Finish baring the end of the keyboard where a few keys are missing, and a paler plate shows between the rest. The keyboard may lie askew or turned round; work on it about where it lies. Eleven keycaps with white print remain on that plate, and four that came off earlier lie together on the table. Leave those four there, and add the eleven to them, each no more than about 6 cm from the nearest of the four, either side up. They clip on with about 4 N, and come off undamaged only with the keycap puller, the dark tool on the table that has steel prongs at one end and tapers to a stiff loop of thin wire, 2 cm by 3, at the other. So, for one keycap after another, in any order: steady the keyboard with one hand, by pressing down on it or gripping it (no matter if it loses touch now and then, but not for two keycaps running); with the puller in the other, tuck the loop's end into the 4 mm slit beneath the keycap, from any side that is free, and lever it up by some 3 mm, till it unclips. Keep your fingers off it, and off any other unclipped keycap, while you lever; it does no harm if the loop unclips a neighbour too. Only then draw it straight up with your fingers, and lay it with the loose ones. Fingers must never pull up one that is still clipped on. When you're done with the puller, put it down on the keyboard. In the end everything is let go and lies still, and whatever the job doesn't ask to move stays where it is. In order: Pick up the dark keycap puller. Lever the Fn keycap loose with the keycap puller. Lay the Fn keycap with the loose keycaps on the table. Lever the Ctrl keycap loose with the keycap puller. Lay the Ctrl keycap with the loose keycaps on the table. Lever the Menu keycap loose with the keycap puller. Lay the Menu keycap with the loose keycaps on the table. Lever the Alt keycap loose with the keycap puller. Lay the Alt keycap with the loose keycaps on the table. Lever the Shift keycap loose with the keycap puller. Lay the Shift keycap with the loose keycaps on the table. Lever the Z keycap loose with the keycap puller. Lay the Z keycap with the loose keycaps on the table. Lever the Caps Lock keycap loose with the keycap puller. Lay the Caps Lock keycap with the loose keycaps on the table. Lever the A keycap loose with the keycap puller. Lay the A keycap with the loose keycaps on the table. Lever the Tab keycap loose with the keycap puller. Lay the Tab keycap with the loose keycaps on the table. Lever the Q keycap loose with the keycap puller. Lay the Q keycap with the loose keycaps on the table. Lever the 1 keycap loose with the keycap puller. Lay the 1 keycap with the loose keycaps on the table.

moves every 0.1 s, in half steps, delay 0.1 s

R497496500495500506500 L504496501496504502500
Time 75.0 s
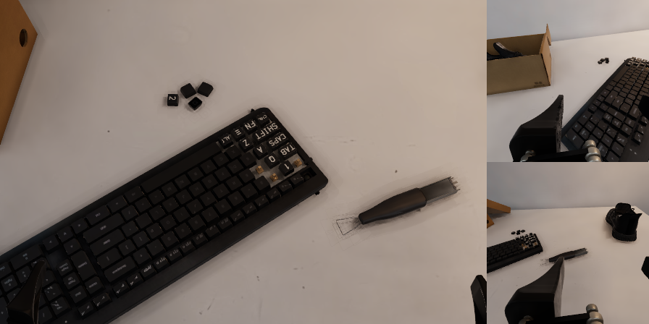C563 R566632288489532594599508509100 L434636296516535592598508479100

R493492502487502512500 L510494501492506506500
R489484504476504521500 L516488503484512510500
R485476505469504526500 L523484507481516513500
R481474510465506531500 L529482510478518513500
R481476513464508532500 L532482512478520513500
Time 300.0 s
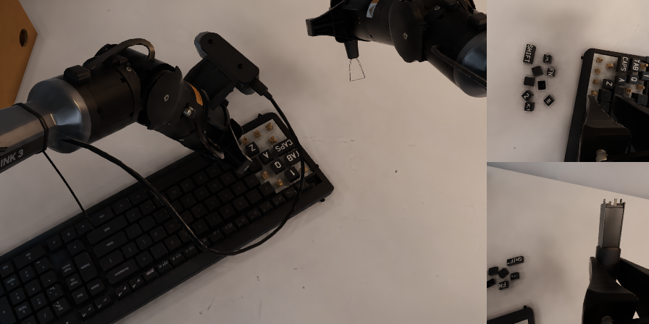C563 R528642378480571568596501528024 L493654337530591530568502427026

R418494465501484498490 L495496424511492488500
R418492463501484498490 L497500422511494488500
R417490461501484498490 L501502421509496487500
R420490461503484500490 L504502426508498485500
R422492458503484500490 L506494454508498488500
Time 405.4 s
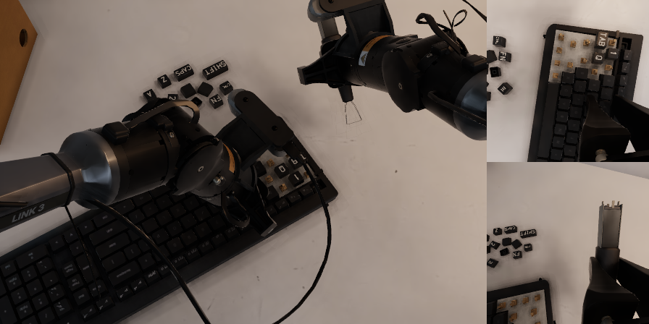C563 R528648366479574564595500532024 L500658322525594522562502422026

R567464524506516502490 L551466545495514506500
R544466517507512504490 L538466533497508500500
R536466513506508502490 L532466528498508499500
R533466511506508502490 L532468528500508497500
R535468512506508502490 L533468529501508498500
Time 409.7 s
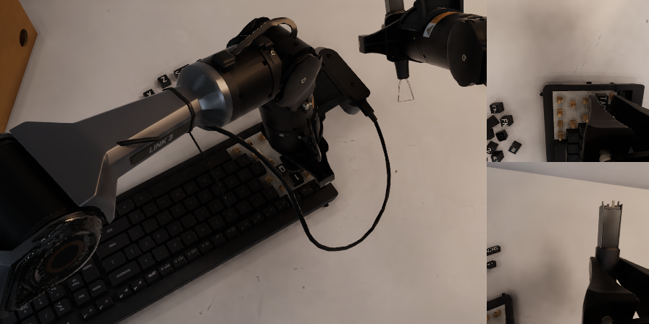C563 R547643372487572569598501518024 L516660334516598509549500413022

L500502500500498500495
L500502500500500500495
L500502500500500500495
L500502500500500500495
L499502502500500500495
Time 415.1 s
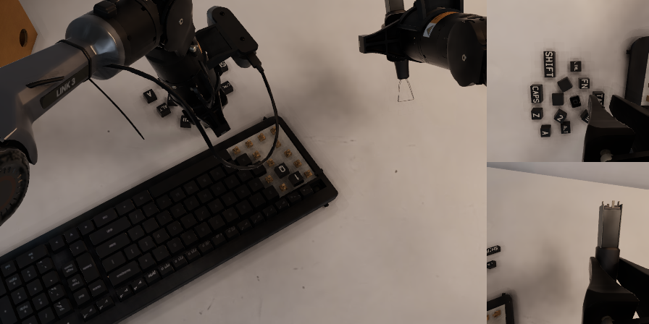C563 R547643372487572569598501518024 L487663353517598511551501414021

L499510492
L500506494
R478500494500496500490 L500488494
R458496490500492497490 L500470494
R436496481500488497490 L507452474504496495506
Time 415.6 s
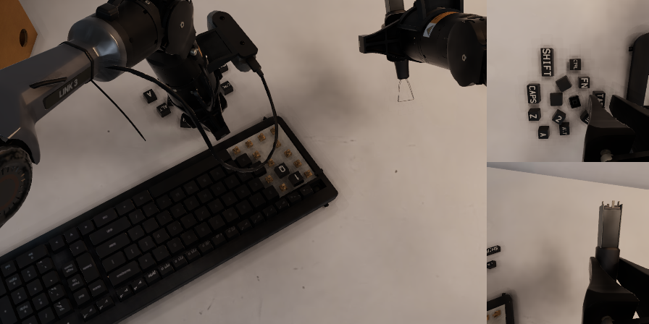C563 R546643372487572569598501518024 L486664352516598509551500414021

R422496477501484498490 L516436455512490492506
R422498477500484500490 L522430448518484486500
R420500472500484500490 L523444440522480484500
R420502470501482498490 L518460434524478481500
R427502471500484497490 L513472437523480483500
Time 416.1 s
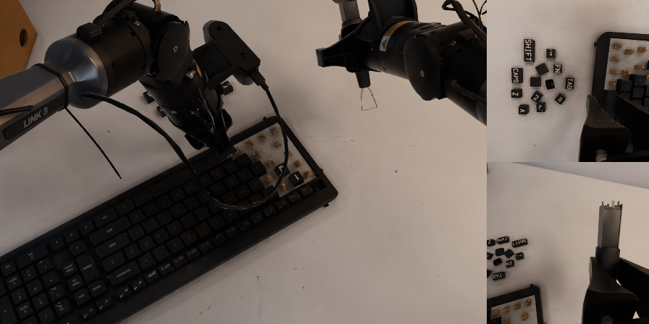C563 R531643368480572567596501528024 L489656340520597515558501418026

R427502468500484497490 L509482436522482482500
R427504465498484499490 L506486436521482479500
R430504465500484500490 L504488435520482477500
R428504461500484500490 L507492432520484475500
R426506456501484498490 L510496431518488473500
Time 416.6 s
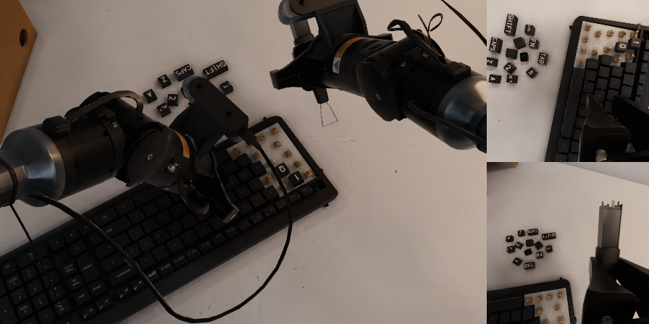C563 R516643362473572564592501538024 L489655323527592528568503426026

R431506458501484498490 L510498437515490474500
R438508459500484497490 L510492464513494479500
R447508464501486498490 L512486489509496487500
R457508467501488498490 L512482505508498491500
R466508472500490500490 L509482508505500494500
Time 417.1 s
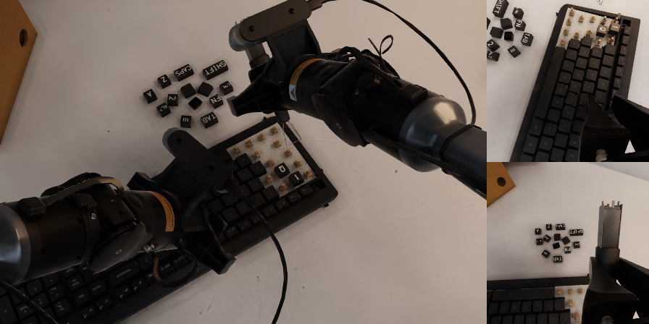C563 R503643354467572561588500547024 L489657313534587535572500430026

R470508476500492500490 L508482507505500494500
R475506480500494500490 L508484507507502495500
R481506486 L506486505504500495500
R489512491 L503492503
R494518495
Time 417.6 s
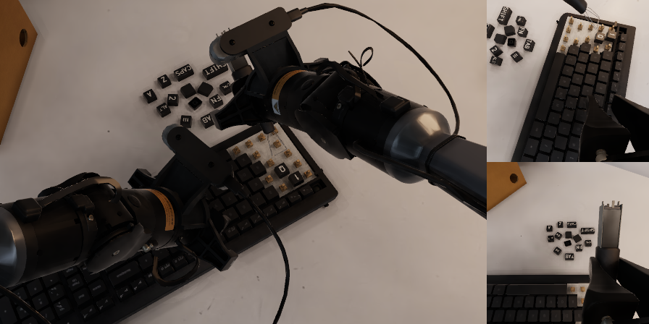C563 R499644351465572560587500550024 L489655314536585537572500430026

R495520496498498499490
R495526496
R495532496
R495528496
R497524495
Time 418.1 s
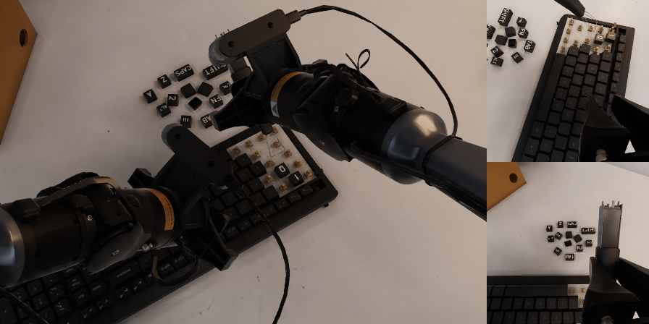C563 R499645351465572560587501550024 L490655314537585538572500430026

R497520495
R498520493
R498520493
R498520493
R498516496
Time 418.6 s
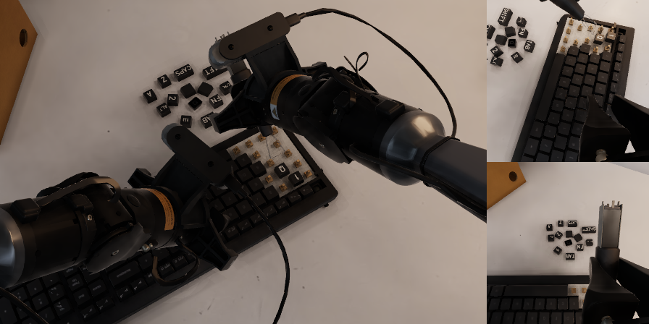C563 R498646351465572560586501550024 L490655314537585537572500430026

R497510497
R498504499
hold
hold
hold
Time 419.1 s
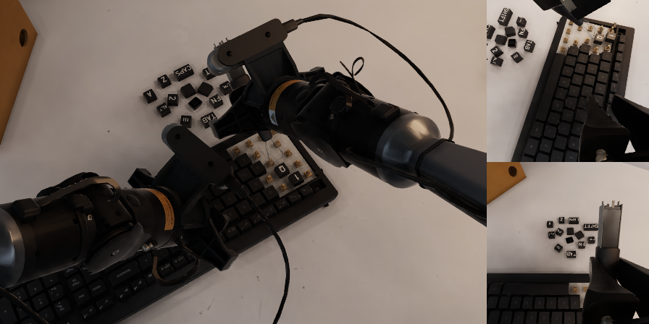C563 R498648350465572559586500551024 L490655314537585537572500430026

R500510500498500496490 L502512501
R499520502 L503524500
R499524502 L500530497
R499522504497500497490 L495538493
R499514504 L491538489
R497508503 L491536489
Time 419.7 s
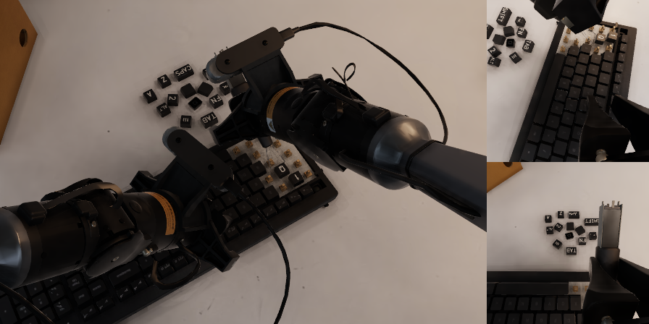C563 R498652350466574558586499551024 L490657314538584539572500431026

R499502504 L491530489
R499502504 L492524491
R500504503 L494520492
R501504498 L494520492
R504504498 L494518492
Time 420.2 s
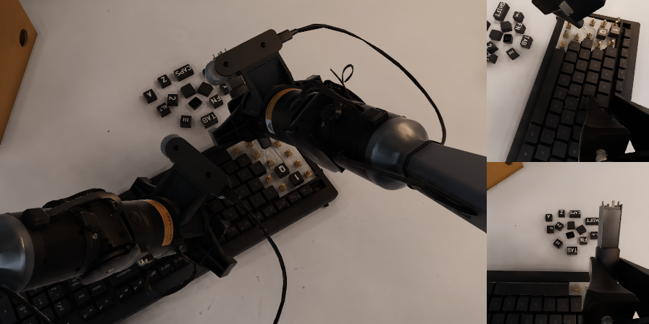C563 R498652350466574558586499552024 L489659314538584539572500431026

R505506497 L494518492496502505500
R507506492 L494520492496502505500
R508506491 L494518492496502505500
R509506489 L494516492
R509508492 L491516492496500505500
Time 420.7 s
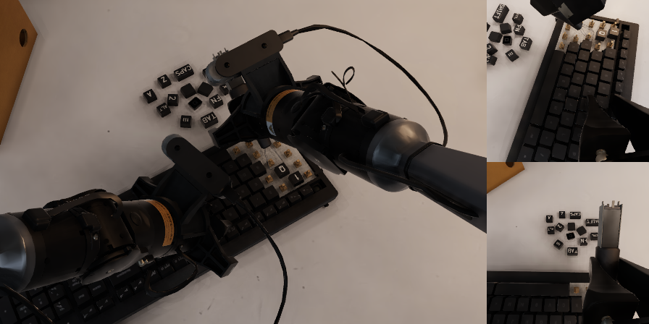C563 R498652350465573559586499552024 L490659314539583540572500430026

R509508492 L491516492496500505500
R509508492 L491514492498500506500
R509508492 L491514492498500506500
R509508492 L491516492496500505500
R508508494 L491516492496500505500
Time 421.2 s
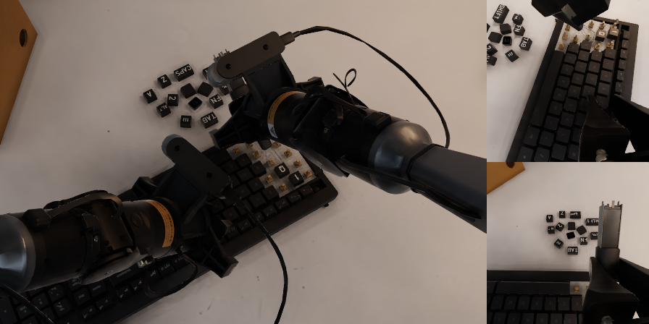C563 R498652350465573559586500552024 L490659314539583540572500430026

R507508495 L491514492495500506500
R505506497 L491514492496500507500
R505506497 L491514492498500506500
R504506498 L492514493498500506500
R504506498 L492514493496500505500
